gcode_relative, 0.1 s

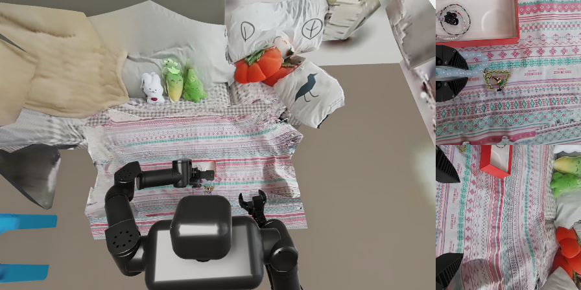R 277 -230 165, 83 12 -54, 14 -99 -1, 94. L 348 51 96, -3 -17 -99, -100 9 1, 10. Camera 17 -37 1486, 38 -2 -92, -5 -100 0

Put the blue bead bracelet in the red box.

T2 G91 G1 X22.3 Y-10.8 Z-0.7 A-1.0 B0.1 C1.7 S0.0
